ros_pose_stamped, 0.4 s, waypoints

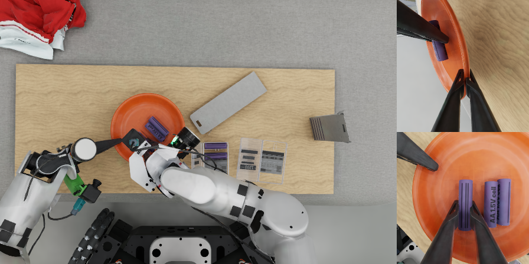R 263 80 79, 37 43 -82, 76 -65 0, 13. L 257 143 72, 31 -77 -56, -23 51 -83, 4. Camera 287 7 830, 0 -4 -100, 4 -100 4
right_pose: {position: {x: 0.2628, y: 0.0797, z: 0.0786}, orientation: {x: -0.867, y: -0.398, z: -0.272, w: 0.125}}
right_gripper: {position: 0.0127}
left_pose: {position: {x: 0.2570, y: 0.1427, z: 0.0721}, orientation: {x: -0.175, y: 0.865, z: -0.463, w: 0.083}}
left_gripper: {position: 0.0045}

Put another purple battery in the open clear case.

right_pose: {position: {x: 0.2443, y: 0.0123, z: 0.1005}, orientation: {x: -0.780, y: -0.534, z: -0.278, w: 0.171}}
right_gripper: {position: 0.0000}
left_pose: {position: {x: 0.2569, y: 0.1428, z: 0.0719}, orientation: {x: -0.175, y: 0.865, z: -0.463, w: 0.083}}
left_gripper: {position: 0.0000}
